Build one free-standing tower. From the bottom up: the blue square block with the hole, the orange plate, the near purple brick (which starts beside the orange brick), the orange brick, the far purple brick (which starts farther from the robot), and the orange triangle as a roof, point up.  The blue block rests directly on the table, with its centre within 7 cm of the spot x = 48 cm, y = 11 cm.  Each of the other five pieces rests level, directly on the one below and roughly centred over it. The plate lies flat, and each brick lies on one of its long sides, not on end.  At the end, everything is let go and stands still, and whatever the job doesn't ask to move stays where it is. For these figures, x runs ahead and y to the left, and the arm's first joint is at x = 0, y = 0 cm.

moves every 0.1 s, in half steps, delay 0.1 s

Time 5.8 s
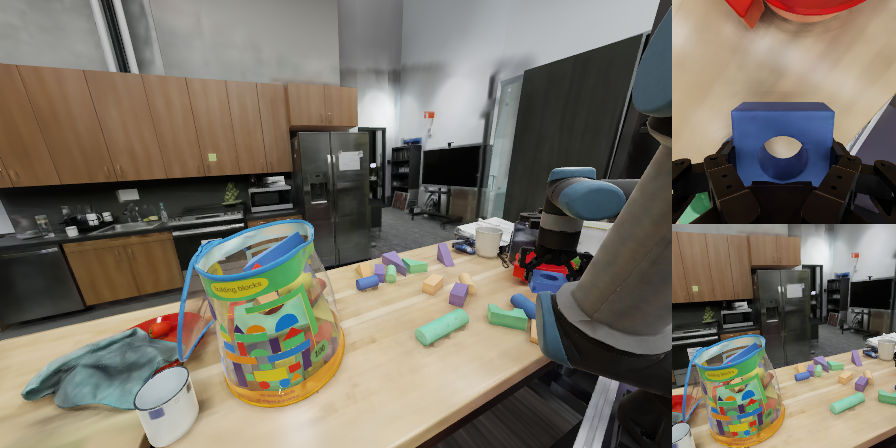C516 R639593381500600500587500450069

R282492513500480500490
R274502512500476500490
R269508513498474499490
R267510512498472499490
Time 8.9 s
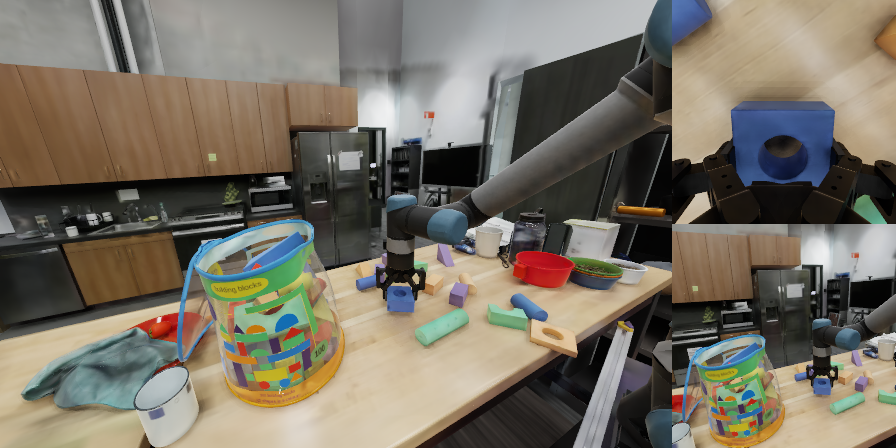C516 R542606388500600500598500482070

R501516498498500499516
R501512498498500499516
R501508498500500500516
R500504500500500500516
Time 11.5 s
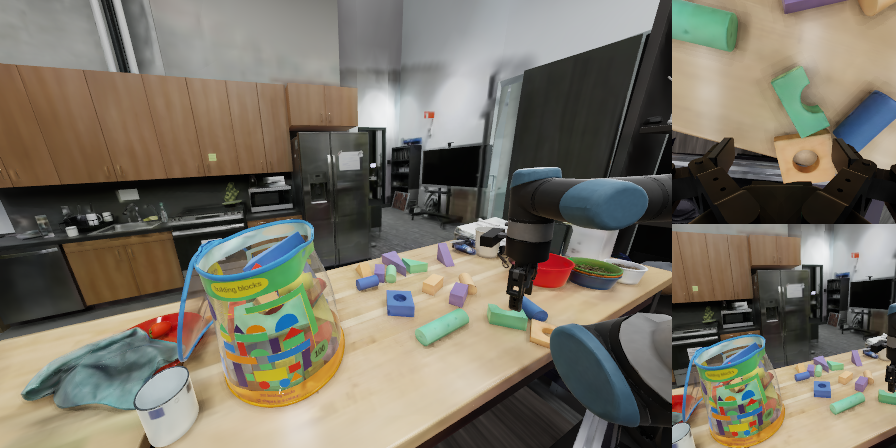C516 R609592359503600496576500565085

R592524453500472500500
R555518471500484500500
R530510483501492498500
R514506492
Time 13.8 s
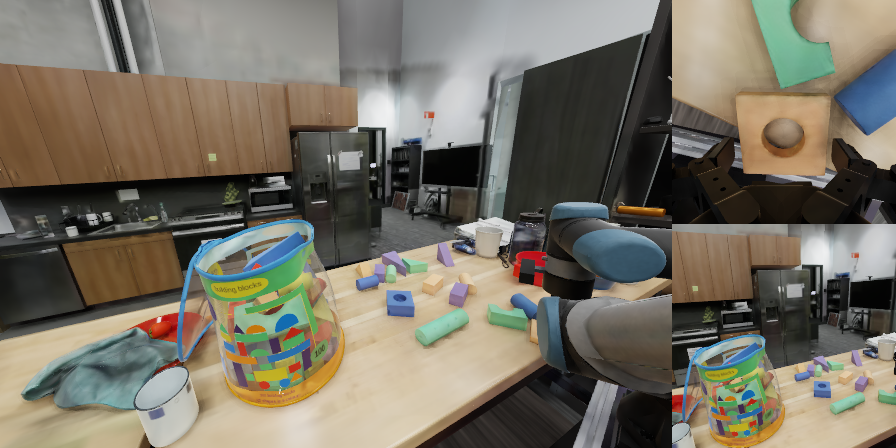C516 R623610351504600496567500575085

R499508502500500500460
R500496500500500500460
R500488500
R500488500500500500460
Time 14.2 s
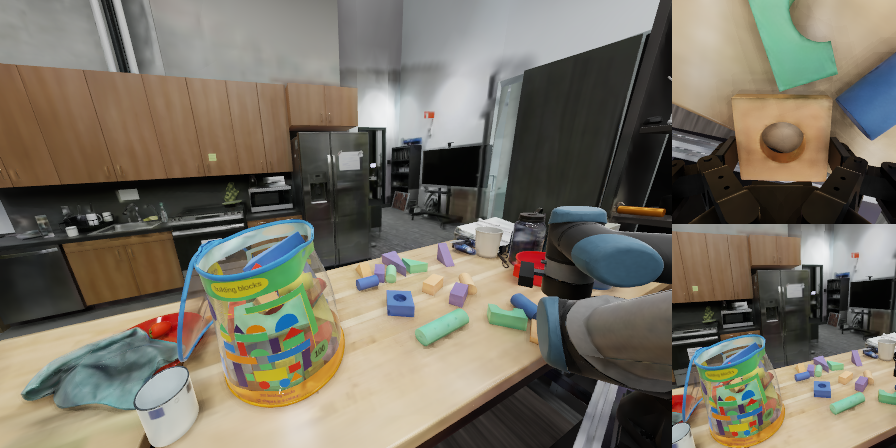C516 R623612352504600496567500575074

R500490500500500500460
R499492502500500500460
R501494503500500500460
R501496503
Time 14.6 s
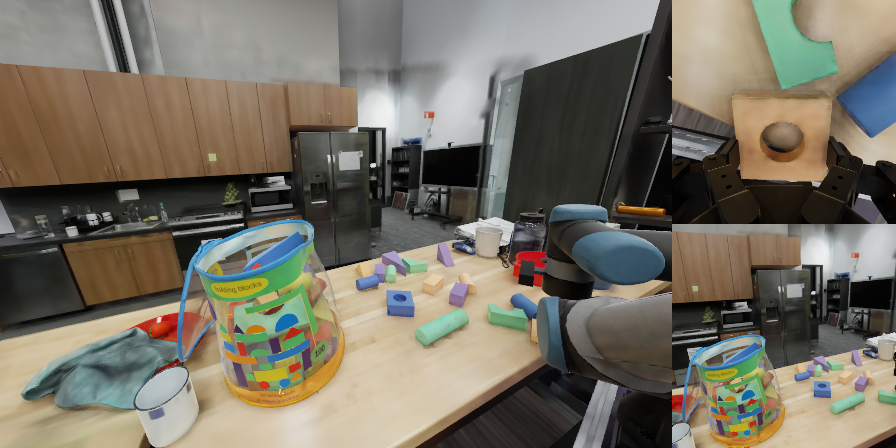C516 R623611351504600496567501574071

R501496503
hold
hold
hold
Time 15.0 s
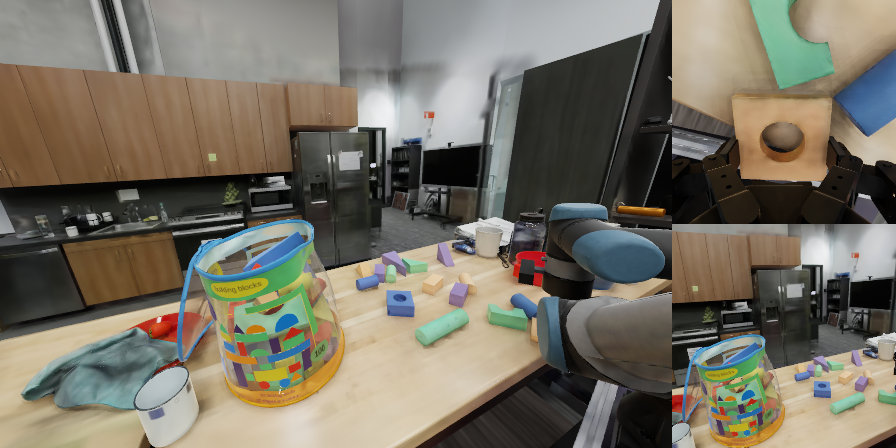C516 R623610352504600496567500574071

R498482499
R498464499
R496430500
R492402504
R450398520501510498490
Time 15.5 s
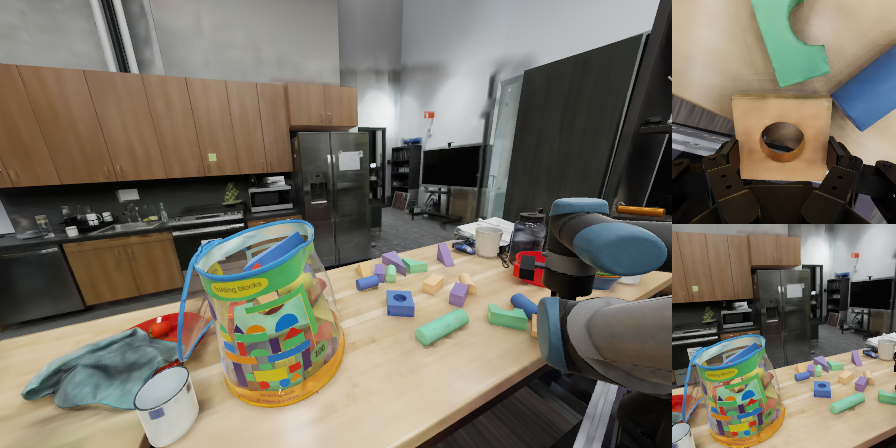C516 R623606352504600496567501575071

R409404539501522498490
R357428558501542498490
R319450574500558500490
R292470585502574501490
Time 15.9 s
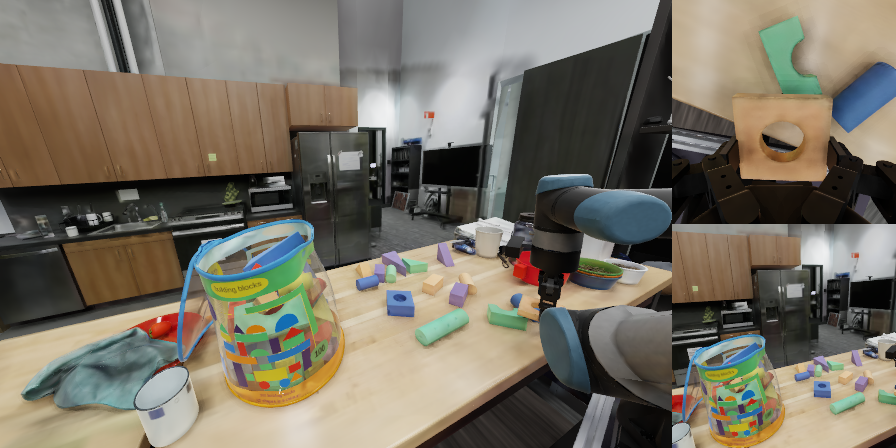C516 R615595356504600496573500569071

R274486591502586501490
R263494593502594501490
R255500597500602500490
R248502599500602500490
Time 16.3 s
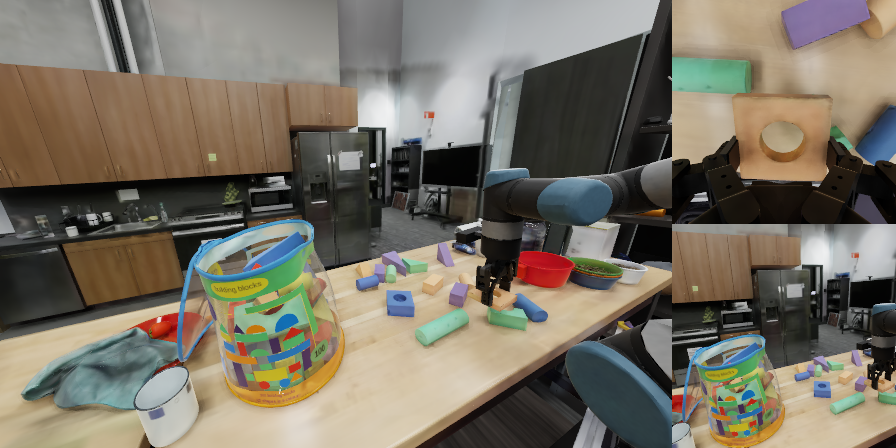C516 R592591366502600495590500544071

R244504599500602500490
R253512596500592500490
R266520590500580500490
R316532570500558500490
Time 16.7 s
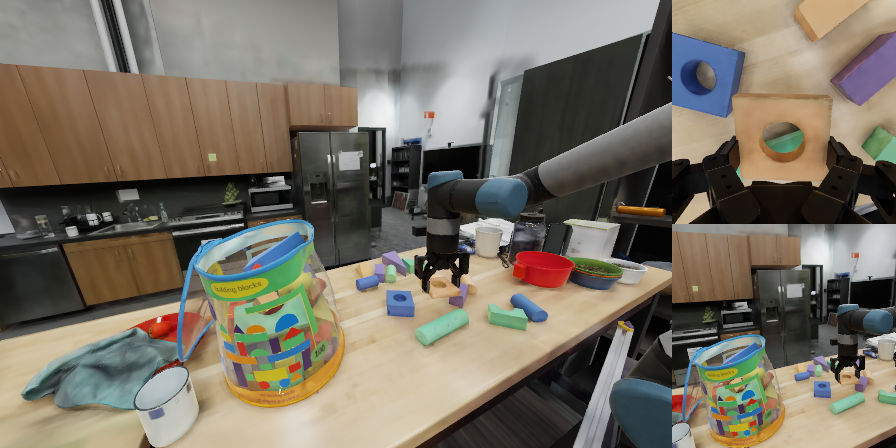C516 R563591378501600495600500504071

R362540551500540500490
R412534531500524500490
R449524517500512500490
R473514509500506500490
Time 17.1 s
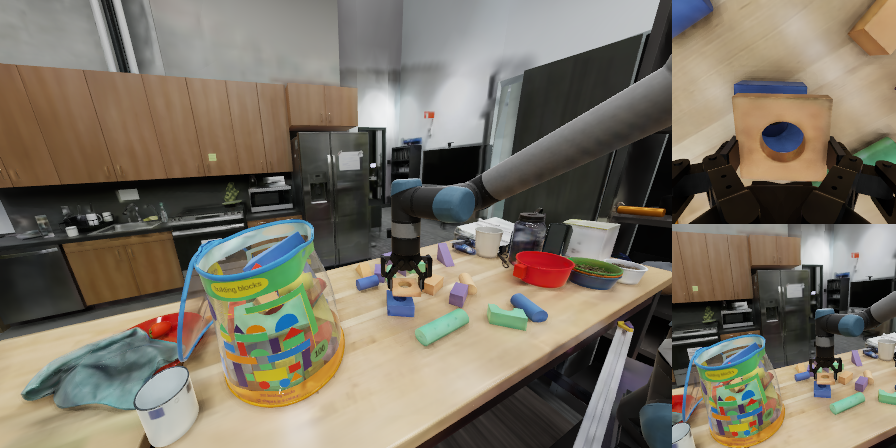C516 R544595385500600494599499484071

R486506503
R493502502
R496502500
hold
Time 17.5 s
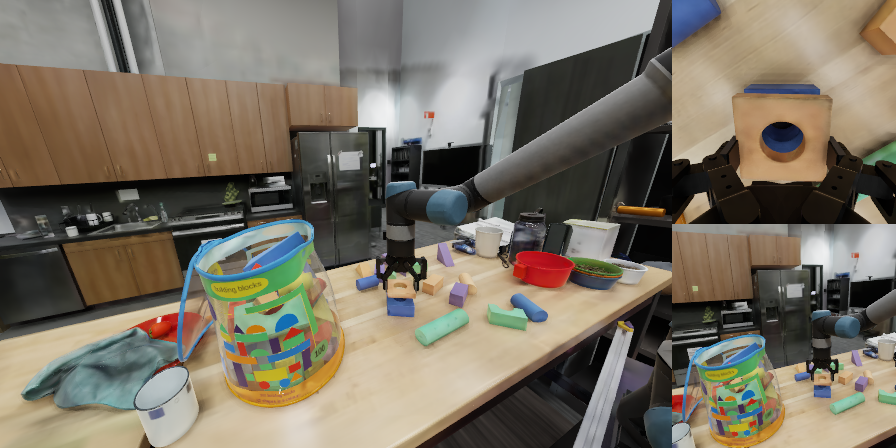C516 R542596386500600494598499483071

hold
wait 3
R501510498
R501520496
R501528496
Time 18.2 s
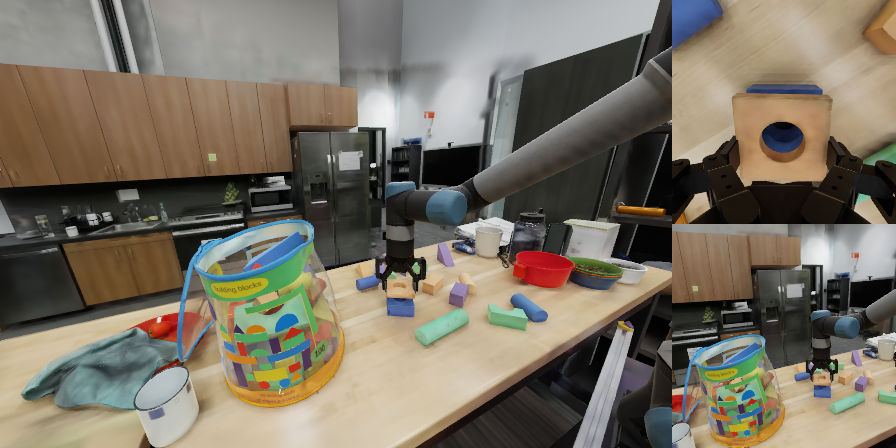C516 R542597386499600495598500483071

R501534496
R501530496
R501524496
R501516498500500500515
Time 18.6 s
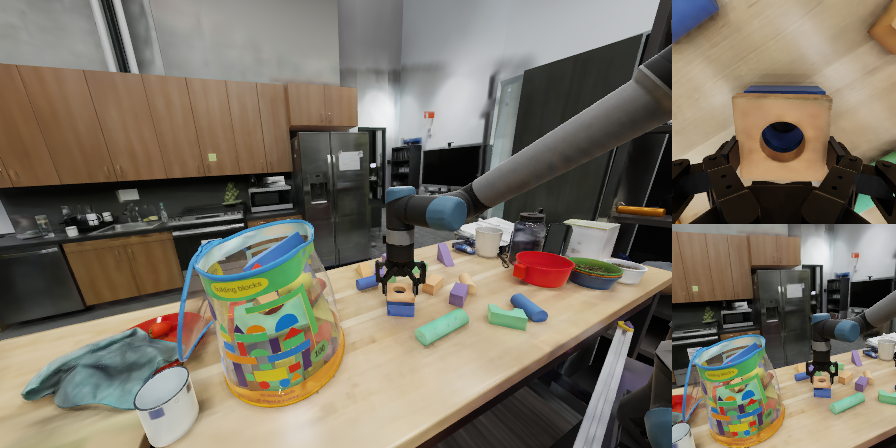C516 R542600386499600495598500483070

R501512498500500500515
R501508498500500500515
R501506498500500500515
R503504497500500500515
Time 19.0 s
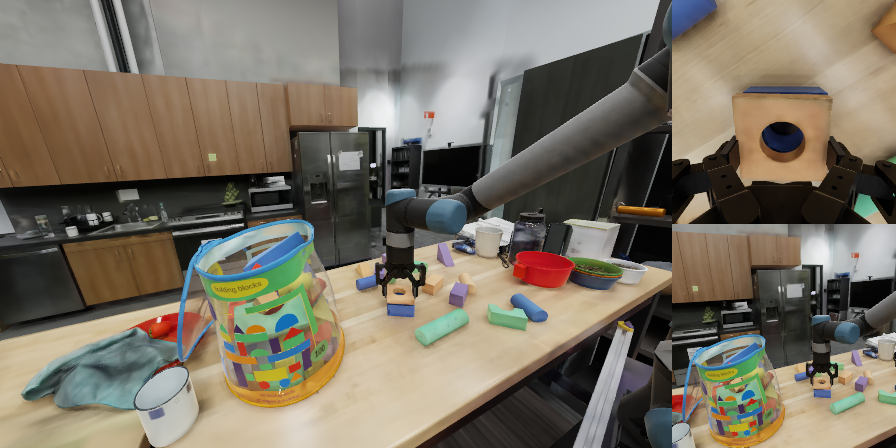C516 R541601386499600495598500483077

R503504497
R503502497
hold
hold
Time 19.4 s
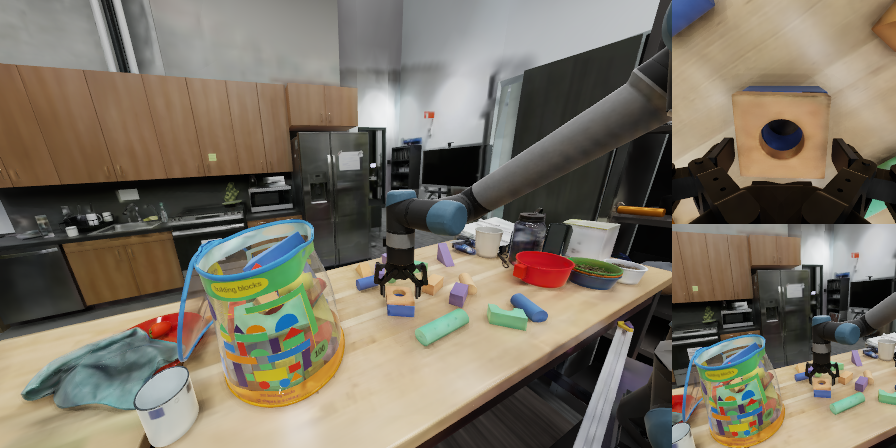C516 R542602386499600495598500483085

hold
R501480503
R503464503502500501500
R531438509504508500473
R558418515506516500473
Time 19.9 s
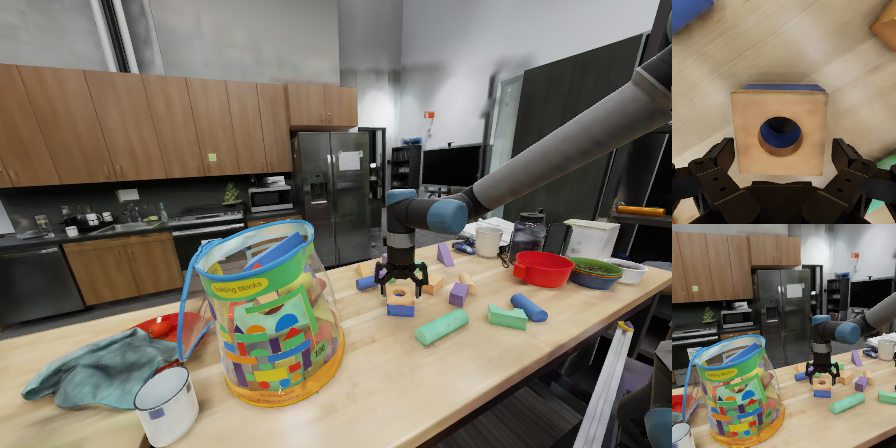C516 R542601385499600495598500483085

R611422524507534498473
R653434531507550498490
R687456535505564498482
R708474539505574498500
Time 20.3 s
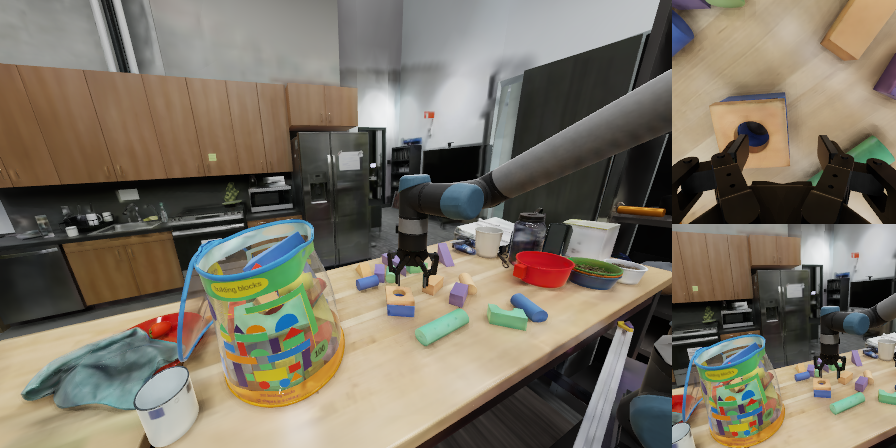C516 R553592388499600497596500471060

R706490536505572498500
R698502535503566497500
R660512527503550499500
R625520521501536498500
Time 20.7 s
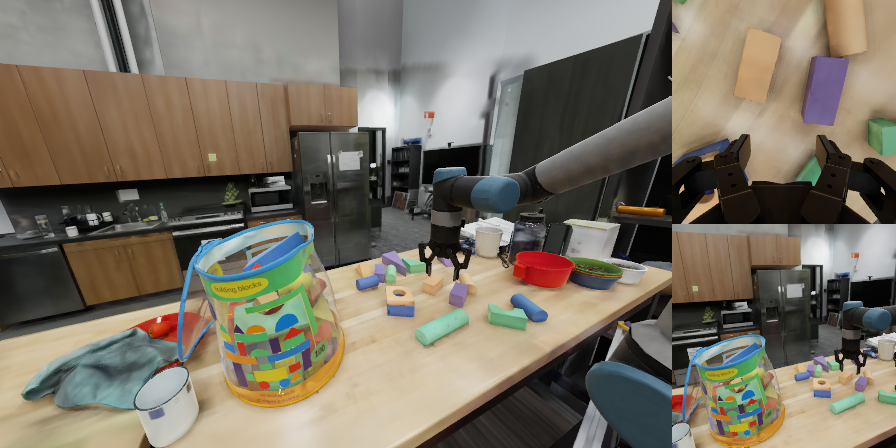C516 R577590393500600499584500445058

R581516513500522500500
R548512507500512500500
R526506505500506500500
R514502503
